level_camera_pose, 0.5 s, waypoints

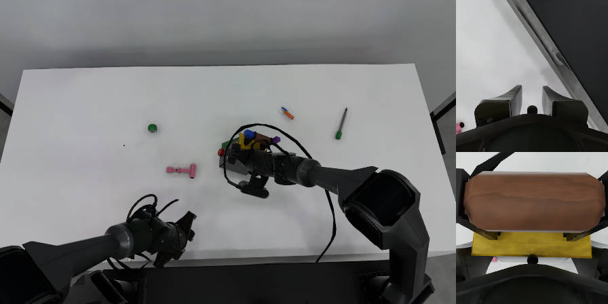R 24 871 339, -43 79 44, 85 51 -9, 87. L -127 849 101, 16 99 3, -54 11 -83, 25. Camera 954, -2 93 38, 100 2 0
R506718335457579544585551491087 L468712275516599503446511417025

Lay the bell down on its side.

R504713336454576546584555494046 L468712275516599503445511417025
